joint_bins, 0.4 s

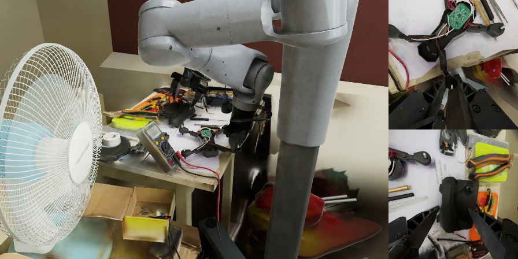R joints -31 -33 2 -105 7 47 37, 417 -187 64, 33 8 -94, 94 -7 32, 62. L joints 11 -79 38 -122 -145 -14 65, 167 -17 31, 13 -5 -99, -35 -94 0, 24. Camera -40 890 603, 31 -82 -48, -93 -36 0

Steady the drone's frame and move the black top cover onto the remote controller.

122 127 127 120 124 140 113 186 128 128 128 128 128 128 128 47
